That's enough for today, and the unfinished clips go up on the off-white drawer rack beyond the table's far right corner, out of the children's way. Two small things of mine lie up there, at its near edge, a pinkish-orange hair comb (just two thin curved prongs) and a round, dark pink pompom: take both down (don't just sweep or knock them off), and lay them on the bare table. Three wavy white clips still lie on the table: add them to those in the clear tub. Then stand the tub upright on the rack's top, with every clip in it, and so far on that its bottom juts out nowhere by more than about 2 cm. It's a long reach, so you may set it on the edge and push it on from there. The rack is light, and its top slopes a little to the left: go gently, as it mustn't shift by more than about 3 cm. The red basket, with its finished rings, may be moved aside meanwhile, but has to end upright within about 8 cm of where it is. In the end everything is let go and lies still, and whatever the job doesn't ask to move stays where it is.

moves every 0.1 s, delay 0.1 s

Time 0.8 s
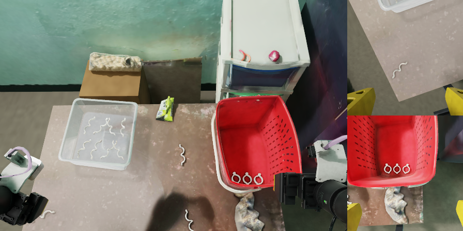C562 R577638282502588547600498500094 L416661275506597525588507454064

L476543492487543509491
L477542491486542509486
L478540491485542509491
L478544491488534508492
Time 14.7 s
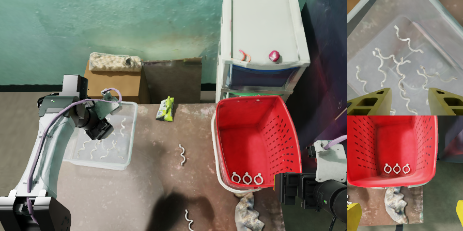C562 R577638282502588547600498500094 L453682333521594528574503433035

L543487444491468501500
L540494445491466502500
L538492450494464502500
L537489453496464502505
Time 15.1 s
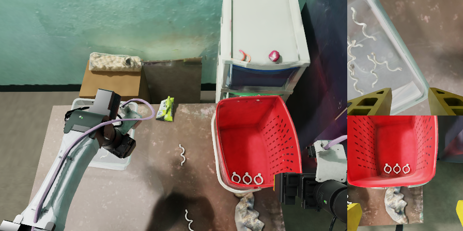C562 R577638282502588547600498500094 L471682315513597519588497453035

L537488452497463502505
L536489451496463502500
L535491449495463503500
L534492447495463503500
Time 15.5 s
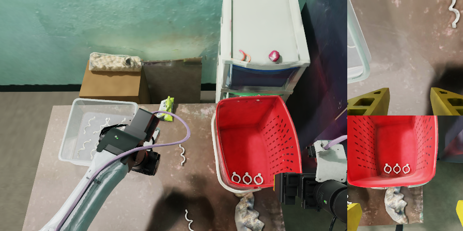C562 R577638282502588547600498500094 L488681300508599515598496480040

L533493446494463503500
L532494446494462503500
L532496447493461504500
L531505451495465504500
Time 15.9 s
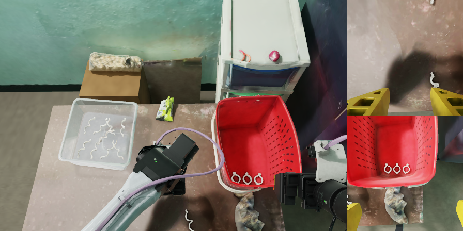C562 R577638282502588547600498500094 L504682283503600509599496510040

L532516455496469504500
L522532463497478505500
L515543472498484505500
L508541483500489504500
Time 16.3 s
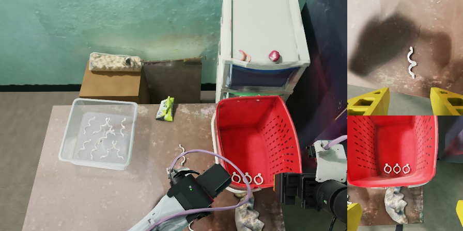C562 R577638282502588547600498500094 L515688268499600504595500530040

L507534491501493502500
L505523497503495500500
L503517498503497500500
L501511498
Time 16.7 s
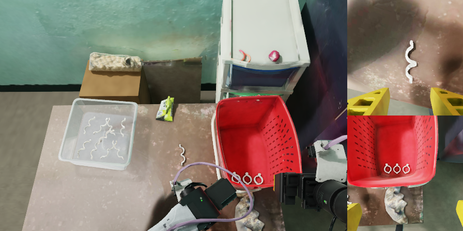C562 R577638282502588547600498500094 L518697266499600503594500535040

L498506499
L495504499
L493504499501499503500
L492504498500499504500
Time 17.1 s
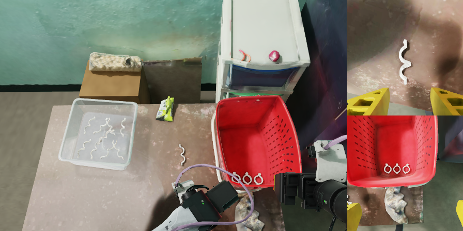C562 R577638282502588547600498500094 L520698266501600505593498536040

L492504498500500504500
L491504498500500504500
L491504498500500504500
L491503498500500504500
L491503498500500504500
L492503498500500504500
L492503498500500504500
L492503498500500504500
L492503498500500504500
L492502498500500504500
L492502498500500504500
L492515498500500503500
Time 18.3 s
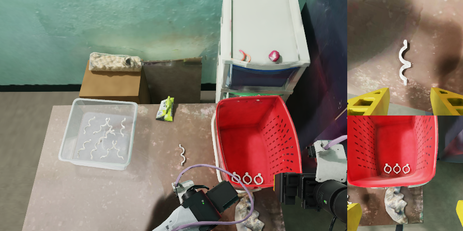C562 R577638282502588547600498500094 L519698266500600504593498536040

L493527498501500503500
L494536499
L498535501
L502527504503500500496
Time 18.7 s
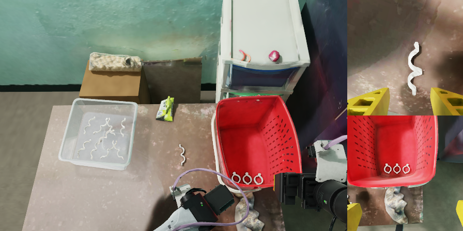C562 R577638282502588547600498500094 L517706264497600502593502536040

L503518505503500499500
L503513505503500499500
L500512504
L498509502
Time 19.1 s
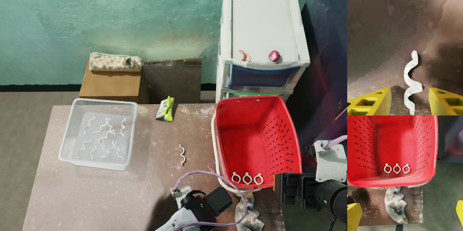C562 R577638282502588547600498500094 L518712265498600503593500536037

L498507502
L498503502
L497502501
L497502501
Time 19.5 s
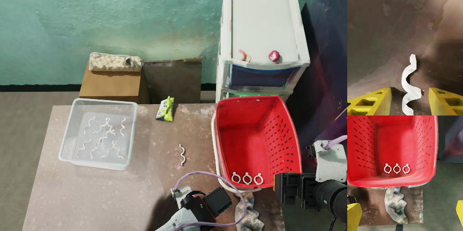C562 R577638282502588547600498500094 L518714265498600504593500536037

L497502501
L496502501
L496502501
L496502501
L496502500
L496502500
L496501500
L497501501
L498501501
L498501501
L497501501
L498501501
L498501501
L498501500
L498501500
L497501501
L497501501
L498501501501500501495
L498501501501500501495
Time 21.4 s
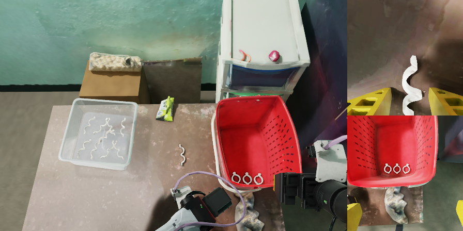C562 R577638282502588547600498500094 L518714265498600504593500536035

L498501501501500501490
L497501500501500501490
L497501500501500501490
L498501500501500501490
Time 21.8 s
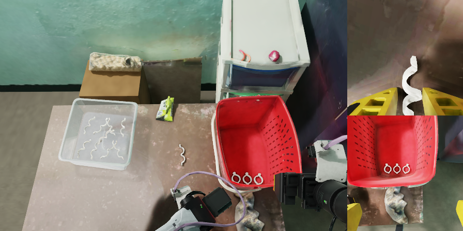C562 R577638282502588547600498500094 L518714265498600504593500536021

L498500500501500501490
L498500500501500501491
L498500500500500501493
L498500500500500500493
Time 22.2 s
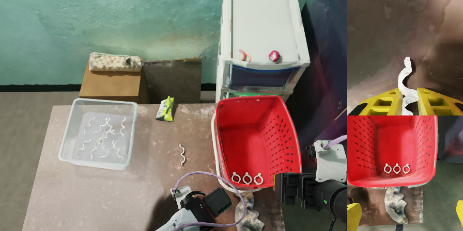C562 R577638282502588547600498500094 L518714265498600505593500536014

L498500500500500500495
L498500500500500500505
L498500500
hold
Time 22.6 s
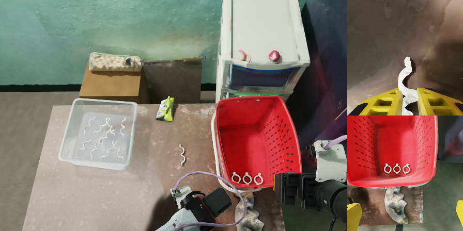C562 R577638282502588547600498500094 L518714266498600505593500536014

L498500500
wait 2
L498501499
L498489500
L498478500
L497456501
L497435502
L497417507
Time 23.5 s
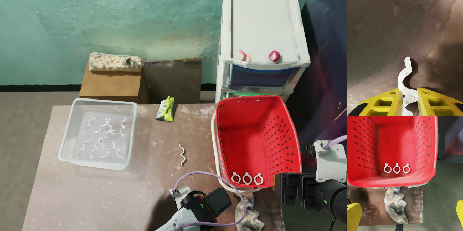C562 R577638282502588547600498500094 L517709265496600503593503536014

L490410510
L472422519502501501500
L457437527501503503500
L444459535502504505500
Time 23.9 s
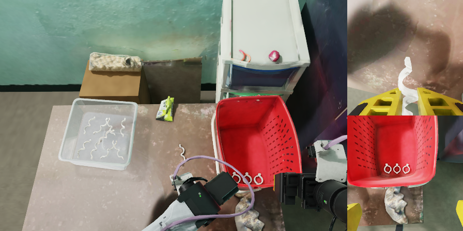C562 R577638282502588547600498500094 L517689271500600507593497537014

L440472542503506504500
L442479545505508503500
L446482547506509501500
L448484548507510501500
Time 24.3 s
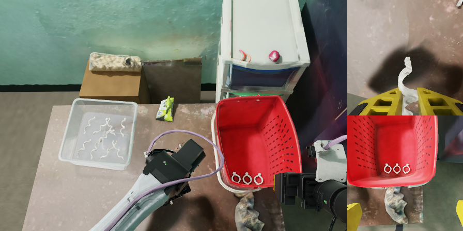C562 R577638282502588547600498500094 L495683287495600507593502537014

L450484550508511500500
L451484553509511500500
L453484556510511500500
L454486558509511500500
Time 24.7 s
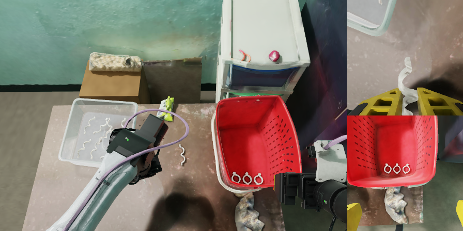C562 R577638282502588547600498500094 L477681301495599512594501533014

L454492558508510501500
L454496558507510502500
L454496556507510502500
L456505555507510501500
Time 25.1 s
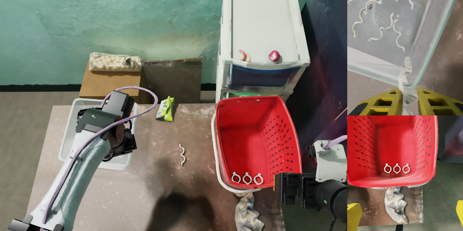C562 R577638282502588547600498500094 L462681316494599516596501529014

L457514552507510501500
L468533540505508500500
L480547533505507499500
L493550524505506498500
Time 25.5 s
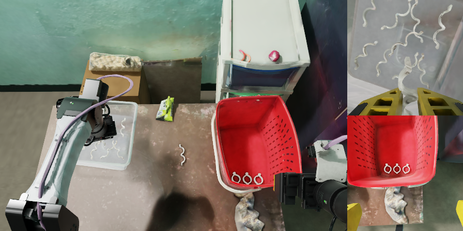C562 R577638282502588547600498500094 L447689328492598519597503526014

L500549520505505498500
L503536520506504498500
L503524520507503498500
L503515518507503497500
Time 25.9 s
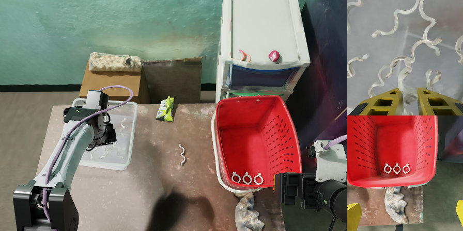C562 R577638282502588547600498500094 L445706331492598518597504522014

L503512515506502497500
L503508512505502498522
L502505510503501498522
L502502509503501498515
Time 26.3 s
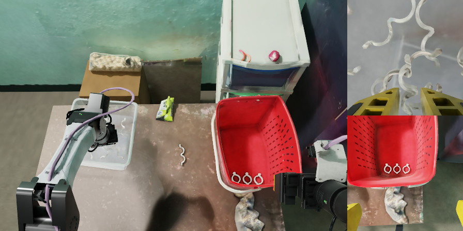C562 R577638282502588547600498500094 L445709332493598521598503521034

L502501508502501498500
L502500508503501498500
L502500507502501498500
L502500507502501498500
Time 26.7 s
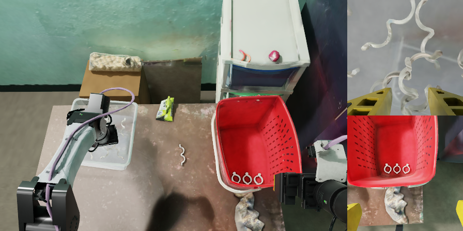C562 R577638282502588547600498500094 L445709333493597521598502521035

L502500507502501498500
L502500507502501498500
L502500507502501498500
L502500507502501498500
L502500507502501498500
L502499506
L501498506
L501497505
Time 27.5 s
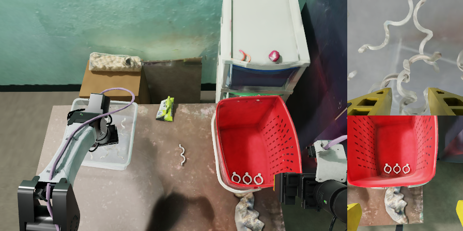C562 R577638282502588547600498500094 L445709333494597522598502521035

L500497505
L500498504
L500498504
L500497504
L500498504
L500498504
L500498504
L500498504
L500497504
L500498503
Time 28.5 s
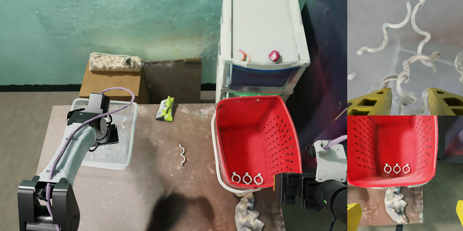C562 R577638282502588547600498500094 L446709334495597522598501521035

L500498502
L500498501
L500498501
L500498501
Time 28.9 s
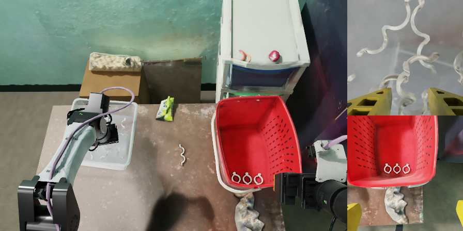C562 R577638282502588547600498500094 L446709334495597523598500520035

L500498501
L500498501
L500498501
L500498501
L500498501
L500498501
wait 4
L502486500
L504472499
L507453498
L510440493
L519435487
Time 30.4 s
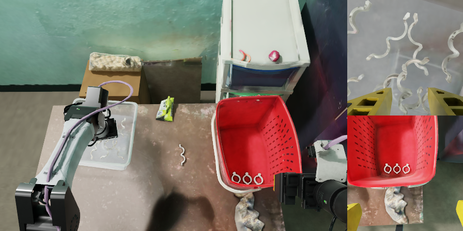C562 R577638282502588547600498500094 L446701337495597526598500521035

L529436481496500500500
L547454473495501499500
L558472468494502498500
L563497465493502498500
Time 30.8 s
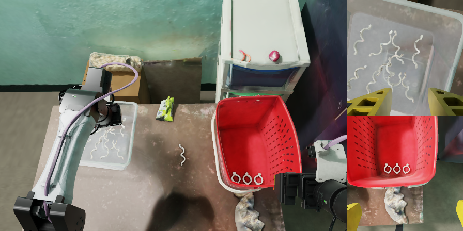C562 R577638282502588547600498500094 L459679336498595530598496517035

L565502468495501497500
L565501474498500496506
L564498478501500495506
L565497480502500495505
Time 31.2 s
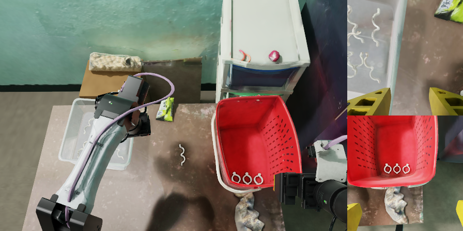C562 R577638282502588547600498500094 L481681329502597526599494512040

L566500482503500494500
L564509484501499495500
L561519487500499497500
L547535491496497500500
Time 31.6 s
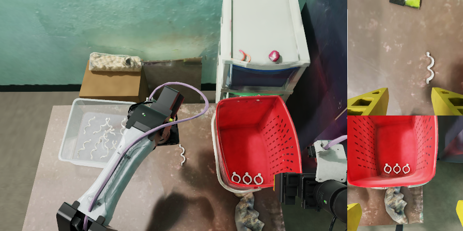C562 R577638282502588547600498500094 L502681324508595529599489507042

L534548492493497503500
L519546494493496505500
L511537495494496505500
L505524497497497503500
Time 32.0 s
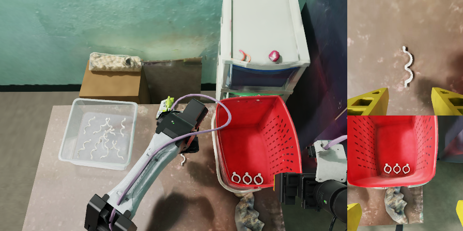C562 R577638282502588547600498500094 L512694322507597522599492508042

L504515497499497502500
L501509497
L501509496
L500508495
